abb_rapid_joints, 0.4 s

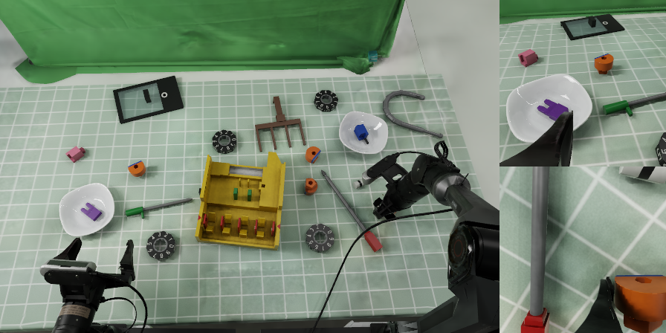R joints -12 103 -53 6 43 -49, 302 -339 18, 5 4 -100, 60 -80 -1, 59. L joints -1 0 3 0 22 3, 176 294 125, 94 -2 -34, -4 -100 -4, 100. Camera -1 -1 860, 44 0 -90, 0 -100 0
T_ROB_R: MoveAbsJ [-11.5,103.2,-53.1,6.0,42.8,-49.4], vmax, fine, tool0;
T_ROB_R: g_MoveTo 58.9;
T_ROB_L: MoveAbsJ [-1.0,-0.3,2.8,0.1,21.7,2.8], vmax, fine, tool0;
T_ROB_L: g_MoveTo 99.7;

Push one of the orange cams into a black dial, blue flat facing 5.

T_ROB_R: MoveAbsJ [-11.4,103.2,-52.0,6.1,41.4,-49.5], vmax, fine, tool0;
T_ROB_R: g_MoveTo 54.1;
